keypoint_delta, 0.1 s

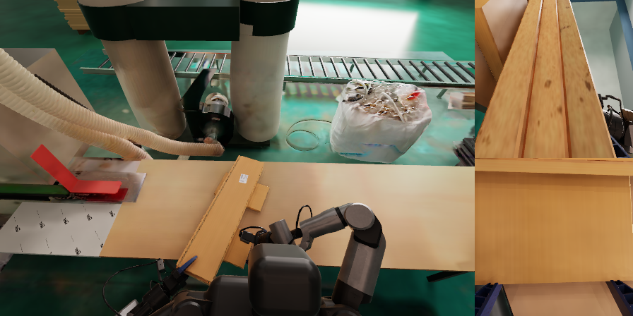R 55 1028 312, -39 91 16, 37 0 93, 102. L -188 973 248, 69 4 72, 2 -100 4, 55. Camera 1046, -1 76 65, 100 1 0

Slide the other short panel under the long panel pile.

R485500500497499497503500504 L499506497499541499501460502
